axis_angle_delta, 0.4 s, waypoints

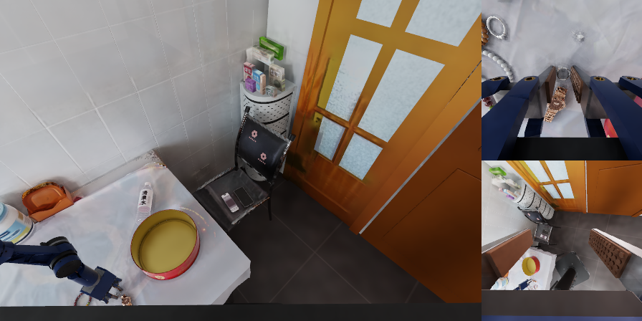R 247 -510 760, 55 0 -84, -54 -76 -36, 75. L 233 494 16, 1 0 -100, 95 -32 0, 21. Base. Camera 26 1 1013, 66 1 -75, 0 -100 -1

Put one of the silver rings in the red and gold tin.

right position: 0.0 0.0 0.0; rotation: -0.66 0.41 0.63 0.1
left position: -0.1 -0.4 -0.1; rotation: -0.96 -0.23 -0.17 0.1; gripper: 2.1
base: 0.0 0.0 0.0
